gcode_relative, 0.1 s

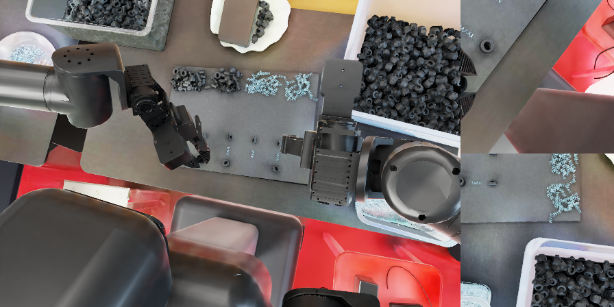R 271 -214 181, 20 2 -98, 6 -100 -1, 94. L 211 38 55, -38 -30 -87, -62 79 0, 15. Camera 181 -170 850, 7 18 -98, 19 -97 -16

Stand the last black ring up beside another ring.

T2 G91 G1 X0.1 Y-4.5 Z0.1 A-0.4 B0.7 C0.9 S7.8
